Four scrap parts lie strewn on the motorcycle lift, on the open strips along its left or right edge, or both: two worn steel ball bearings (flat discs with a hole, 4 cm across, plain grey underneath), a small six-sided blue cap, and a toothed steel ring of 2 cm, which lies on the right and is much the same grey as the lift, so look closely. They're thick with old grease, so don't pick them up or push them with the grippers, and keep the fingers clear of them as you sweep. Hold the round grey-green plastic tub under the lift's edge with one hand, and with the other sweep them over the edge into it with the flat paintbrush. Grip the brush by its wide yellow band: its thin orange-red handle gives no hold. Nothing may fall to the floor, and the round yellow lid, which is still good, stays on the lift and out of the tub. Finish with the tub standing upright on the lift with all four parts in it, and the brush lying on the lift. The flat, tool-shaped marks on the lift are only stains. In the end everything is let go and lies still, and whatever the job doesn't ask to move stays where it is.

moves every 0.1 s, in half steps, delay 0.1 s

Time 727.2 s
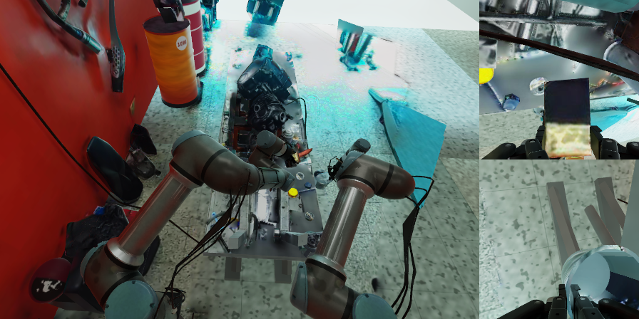C549 R649799470479598503405478522008 L588743460561573532482474595053

L590536505476460467490
L577532501479466471490
L565528499482472475490
L553522499486478478490
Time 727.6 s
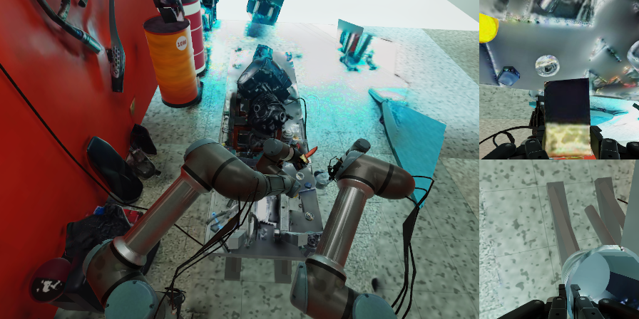C549 R649799470479598503405478522008 L598747461565567535464486592053

L538516498489484484490
L526510498494490489490
L516506497497494494490
L510502498
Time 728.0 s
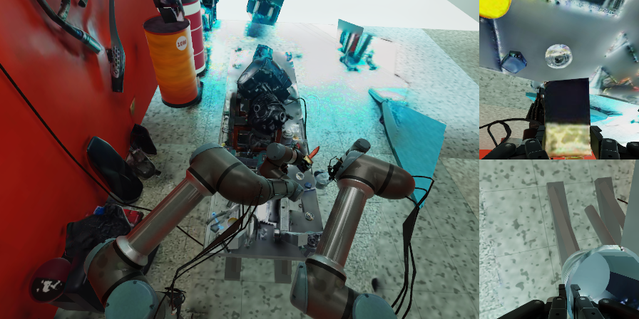C549 R649799470479598503405478522008 L602749461567565537458492590053

L506500499
L504500499
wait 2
R498500500 L502502498
R496500501 L500502498
R494500501 L497504496
R494500501 L495504497
R492500499 L495506495
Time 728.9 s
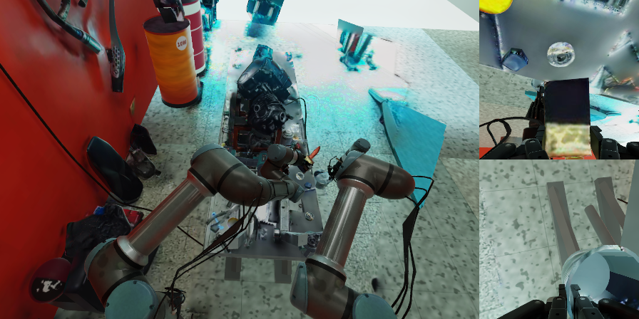C549 R648799470479598503405478522008 L603749461567564537457492590053

R494500499 L493508495
R494500499 L493508495
R494500499 L493508495
R494500499 L493508497
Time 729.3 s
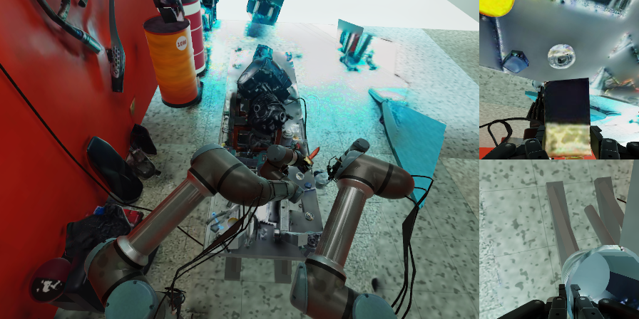C549 R648799470479598503405478522008 L603750460567564537457492590053

R492500499 L493508497
R492500499 L493508497
R492500499 L493508497
R494500499 L491508495
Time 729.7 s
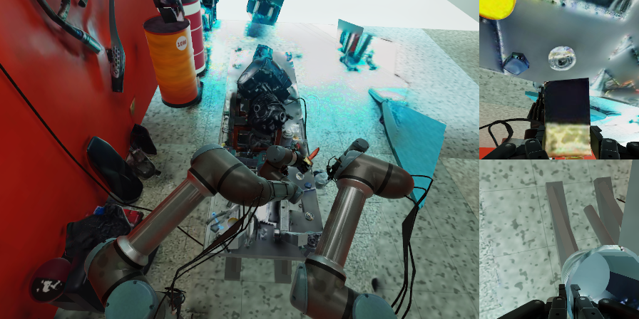C549 R647799470479598503405479522008 L602750460567564537457492590053

R494500499 L491508495
R494500499 L491508495
R494500499 L491508497
R494500499 L491508497
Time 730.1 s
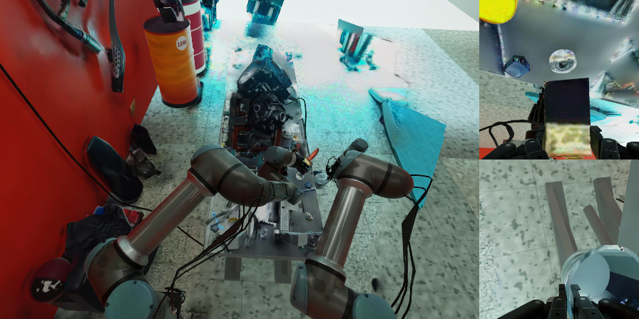C549 R646799470479598503405479522008 L601751459567564537457492590053

R494500499 L491508497
R492500499 L491508497
R492500499 L491508497
R492500499 L491508497
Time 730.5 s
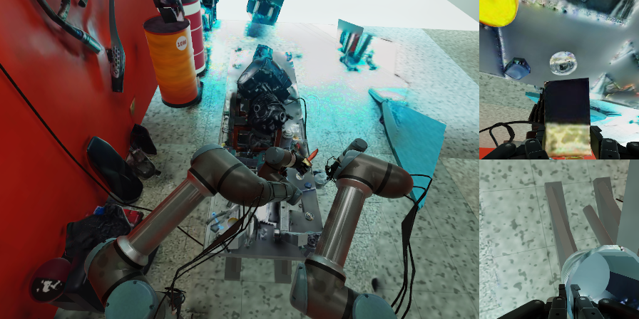C549 R645799470479598503405479522008 L601752459567564537457492590053

R494500499500500502492 L491508497
R494500499 L491508497
R494500499 L491508497
R494500499 L491508497
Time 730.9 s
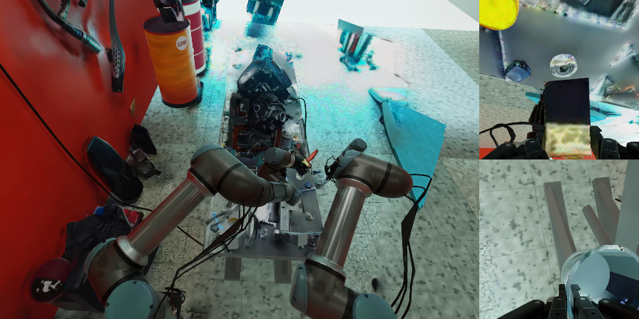C549 R644799470478598503405478522008 L600752458567564537457492590053

R494500499 L491508497
R492500501 L491510497
R492498501 L489510498
R492498499 L489510498
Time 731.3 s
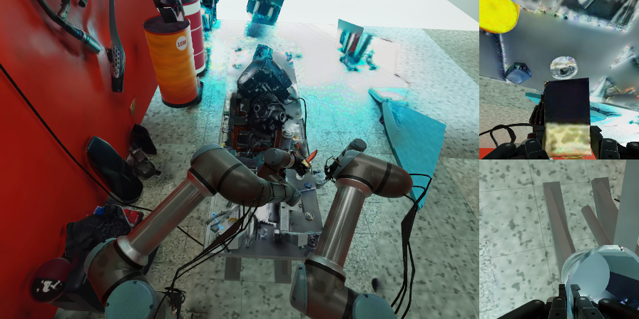C549 R643799470478598503405478522008 L600753458567564537457492590053

R492498499 L489508498
R494500499 L491508497
R494500499 L491508495
R494500499 L491508495
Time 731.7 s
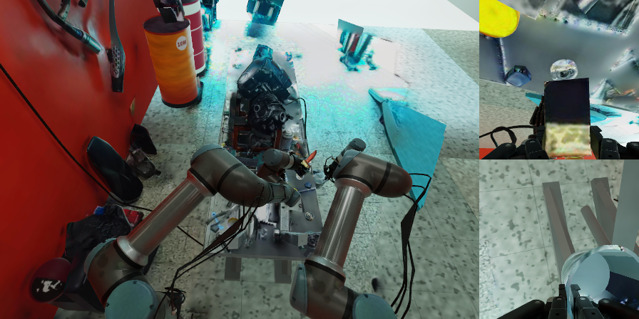C549 R642799470478597503405478522008 L599754458567564537457492590053

R494500499 L491508495
R494500499 L491508497
R492500499 L491508497
R492500499 L491508497
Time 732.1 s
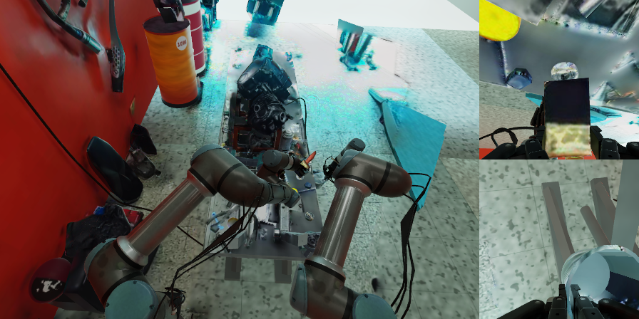C549 R642799470478597503405478522008 L599755457567564537457492590053

R492500499 L491508497
R494500501 L491508497
R494500501 L491508497
R494500501 L489508498
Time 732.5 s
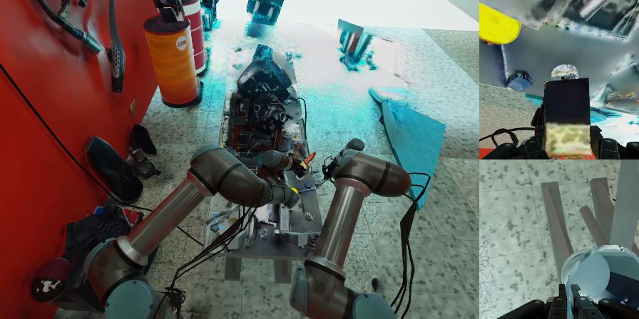C549 R641799470478597503405478522008 L598755457567564537457492590053

R494500499 L489510498
R494500499 L489510498
R494500499 L491510497
R494500499 L491508497
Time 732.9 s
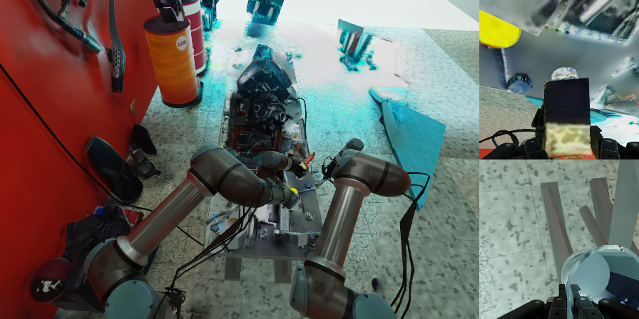C549 R640799470478597503405478522008 L597756457567564537457492590053

R494500501 L491508497
R496500501 L491508497498502500490
R496500501 L491508497
L493508497
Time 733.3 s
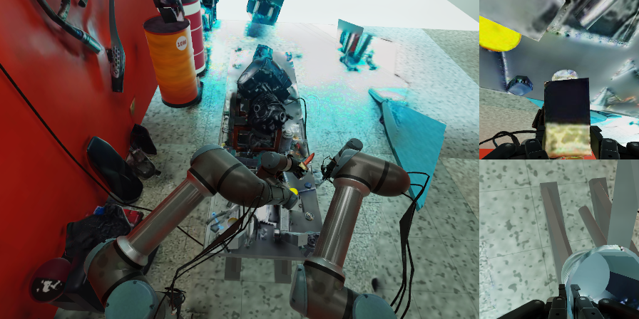C549 R639799470478597503405478522008 L597757456567564537457493590053

L493510497
L494510499
L494510499
L496510501
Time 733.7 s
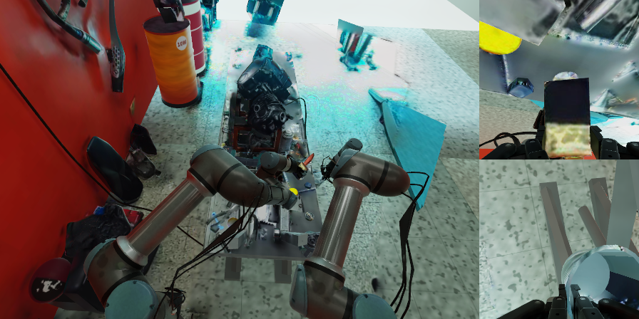C549 R638799470478597503405478522008 L597758456567564536458493590053

L496510501
L496510501
L498508500
L498508500
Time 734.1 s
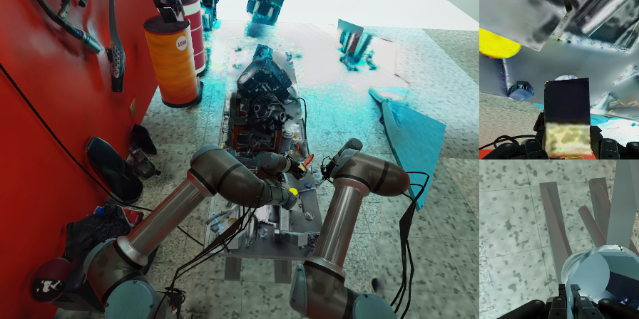C549 R638799470478597503405478522008 L596759456567565536458493590053

L498508502
L498508502
L498508502
L498508500
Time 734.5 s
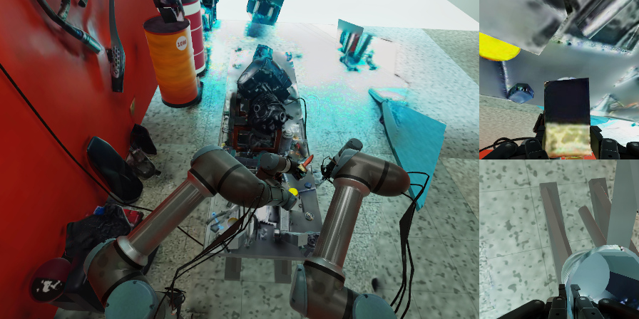C549 R639799470478597503405478522008 L596760456567565536458493590053

L498508500
L498508500
L498508500
L498508502
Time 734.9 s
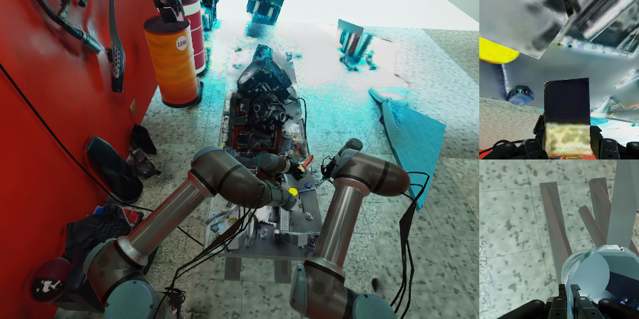C549 R639799470478597503405478522008 L596761456567565536458493590053

L498508502
L498508502
L498508500
L498508500
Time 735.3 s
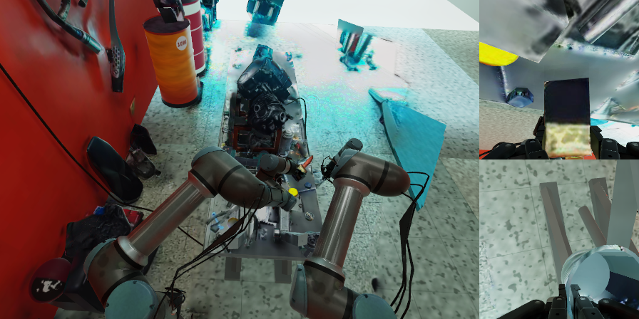C549 R639799470478597503405478522008 L596762456567565536458493590053

L498508500
L498508500
L498508500
L498508502
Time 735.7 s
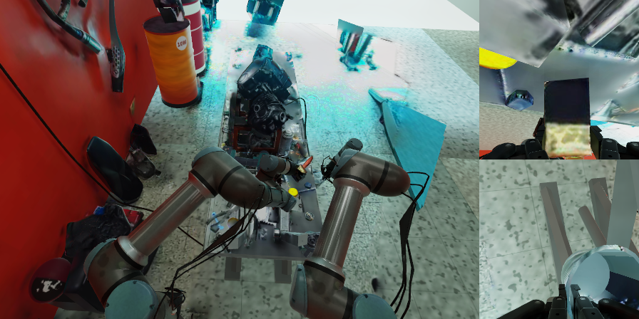C549 R639799470478597503405478522008 L596763456567565536458493590053

L498508502
L498508502
L498508500
L498508500
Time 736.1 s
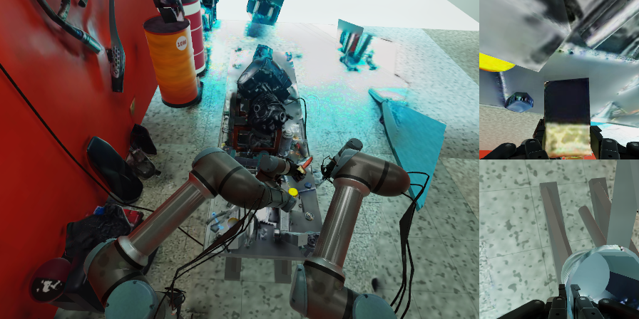C549 R639799470478597503405478522008 L596764456567565536458493590053

L498508500
L498508500
L498506500
L496506501
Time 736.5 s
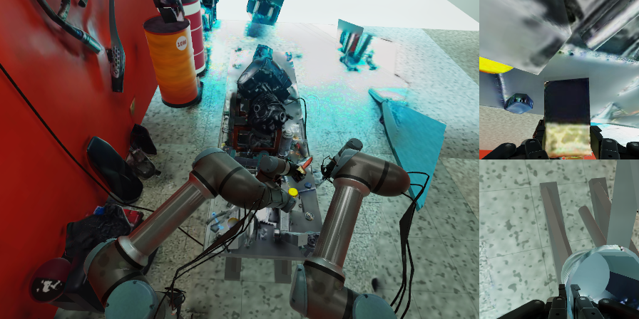C549 R639799470478597503405478522008 L597764456567564536458493590053

L496506501
L496506501
L496506501
L496506501
L496506501
L496506499
L496506499
L496500499
L496494499
L505494505
L516494512
L527494518
L538494520
L542498521
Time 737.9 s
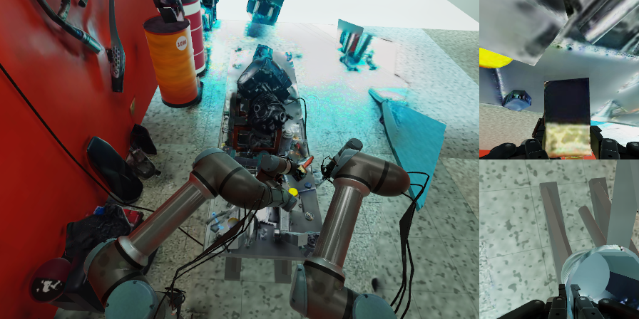C549 R639799470478597503405478522008 L599764458567564536458493590053

L544500521
L542500521
L542500521
L542500521
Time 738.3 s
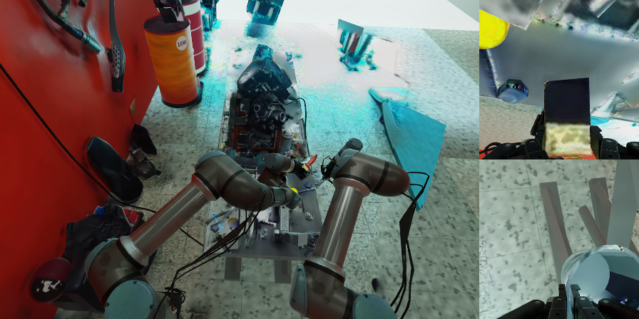C549 R639799470478597503405478522008 L604764460567564536458493590053

L542500521
L544500521
L544502521
L544502523
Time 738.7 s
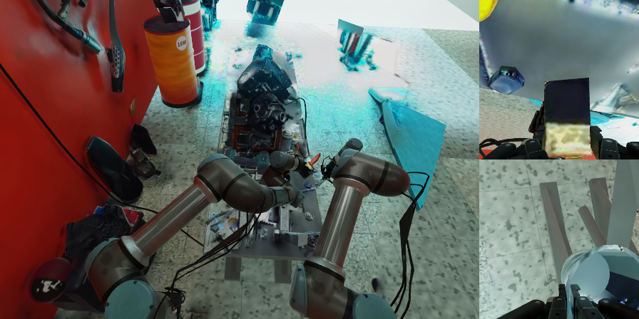C549 R639799470478597503405478522008 L609764463567564536458493590053

L542502521
L542500521
L542500521
L542500521
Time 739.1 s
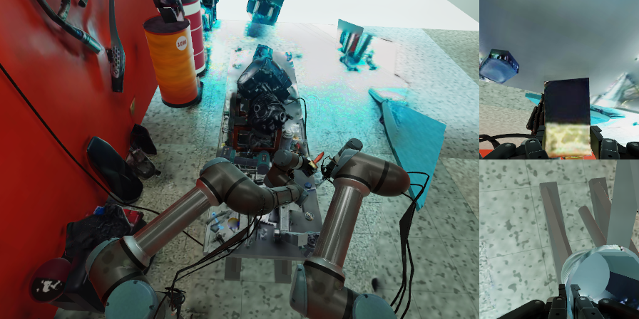C549 R639799470478597503405478522008 L614764465567564536458493590053

L544500521
L544500523
L544500523
L542500521
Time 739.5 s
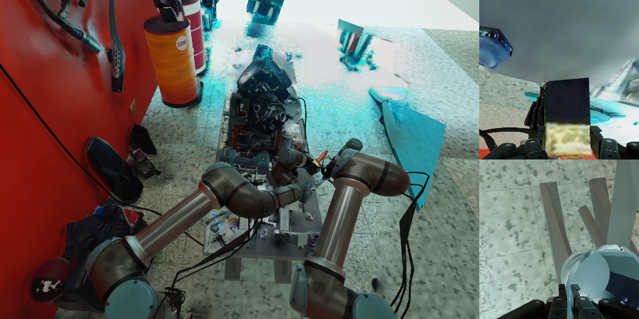C549 R639799470478597503405478522008 L619764468567564536458493590053

L507474483500516498490
L473446446500532498490
L442422408501548496490
L418398388501558496490
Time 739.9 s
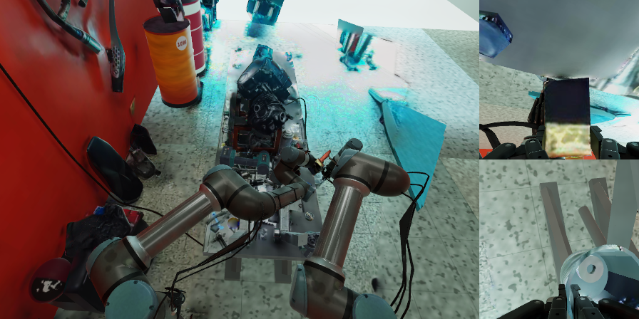C549 R639799470478597503405478522009 L620761465570564531465494593053

L430414408501548496490
L448438434501534496490
L467462461502520498490
L481478481500510498490
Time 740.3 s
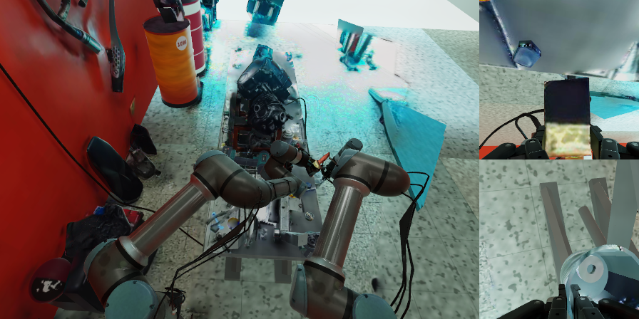C549 R639799470478597503405478522009 L613752456575563518482493598053

L490488491
L493492497
L496494501
L496494501
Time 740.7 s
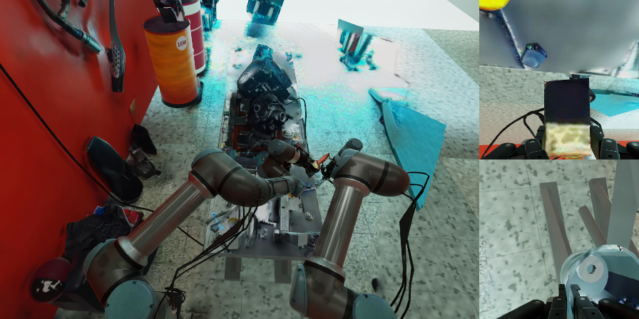C549 R639799470478597503405478522009 L612751454576563516485494599053

L496496501
L496496503
L496496503
L498496502
L498496502
L498496502
L498496502
L498496502
L498496502
L498496500
L498496500
L500496500
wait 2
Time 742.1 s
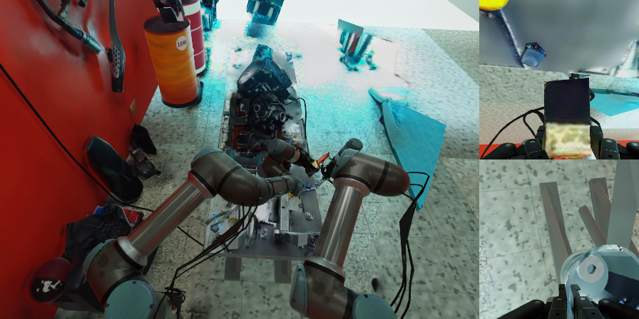C549 R639799470478597503405478522008 L612750454576563516485494599053

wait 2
R502500488
R503502457
R504504414
R505500371
R497496338
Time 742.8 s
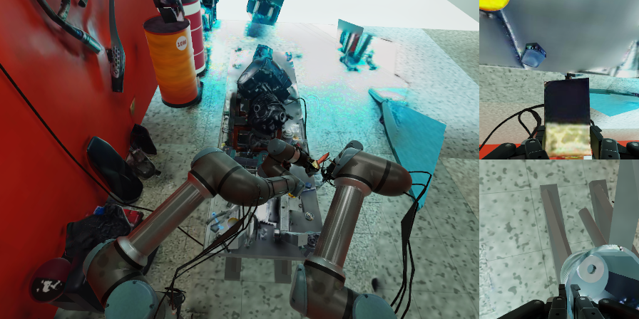C549 R639800464478597503405478522008 L612750454576563515485494599053

R492494329
R490490354
R491490396
R493492436
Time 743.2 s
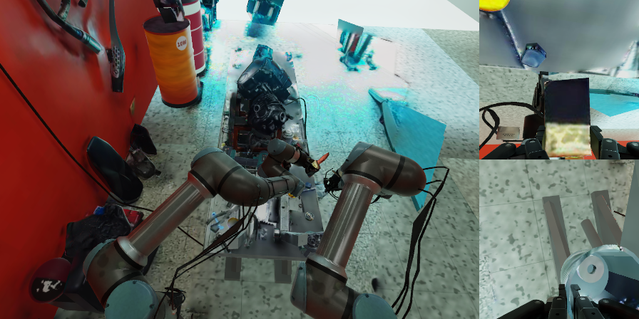C549 R638800445478597503405478522008 L612750454576563515485494599053

R496494466
R499494484
R501496494
R502496498
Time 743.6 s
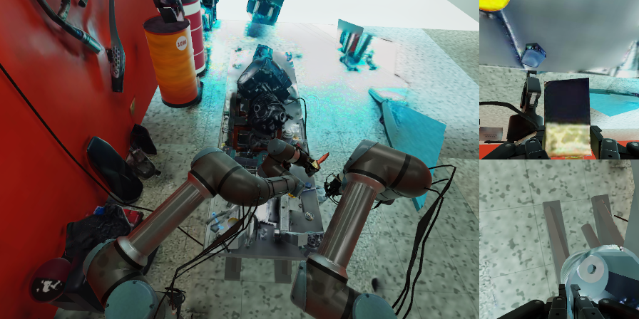C549 R637800441478597503405478522008 L612750454576563516485494599053

R502496500
R502496502
R504496501
R504496501
R502496502
R502496502
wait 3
L494504491500504500490
L487510482500510500490
L481516473502514500490
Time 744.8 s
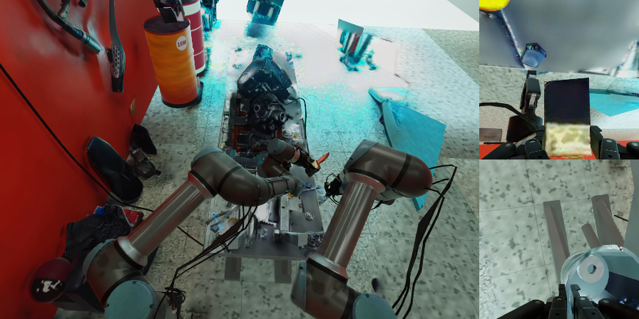C549 R637799441478597503405478522008 L612750454576563515485494599053

L476520467502518500490
L472522466502520498490
L475520470500518498490
L474520468500518498490
